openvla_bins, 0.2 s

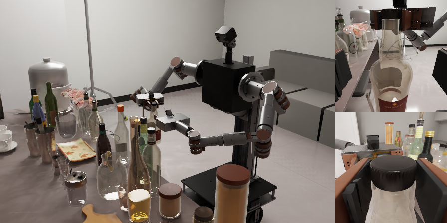R -74 -33 1844, 26 34 -90, -97 9 -24, 32. L -27 24 1783, -52 -30 80, 85 -17 49, 72. Base. Camera 842, 0 -94 -34

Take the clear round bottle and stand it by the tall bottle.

128 128 128 128 128 128 72 124 126 133 128 128 128 255 128 128 128
